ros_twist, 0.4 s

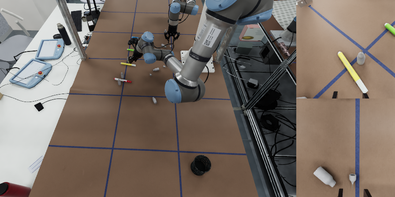R 219 -180 66, 1 4 -100, -100 3 -1, 40. L 539 107 85, 40 -23 -89, -70 -70 -14, 47. Camera 383 1114 1006, 2 -57 -82, -100 -3 0

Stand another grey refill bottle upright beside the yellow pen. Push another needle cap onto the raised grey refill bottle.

right_twist: {linear: {x: -0.008, y: -0.007, z: -0.005}, angular: {x: -0.05, y: 0.01, z: 0.00}}
right_gripper: {position: 0.040}
left_twist: {linear: {x: -0.004, y: 0.009, z: 0.000}, angular: {x: 0.03, y: 0.02, z: 0.01}}
left_gripper: {position: 0.047}
